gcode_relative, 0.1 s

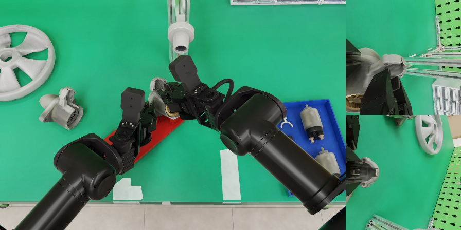R 621 51 125, 59 59 -55, 71 -71 0, 20. L 592 96 81, 84 -19 -51, -22 -98 0, 9. Camera 155 3 885, 46 3 -89, 2 -100 -2

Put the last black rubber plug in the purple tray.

T1 G91 G1 X-4.3 Y-3.7 Z2.7 A0.0 B0.0 C0.0 S11.6
T2 G91 G1 X-0.3 Y0.1 Z-0.2 A0.0 B0.0 C0.0 S7.2
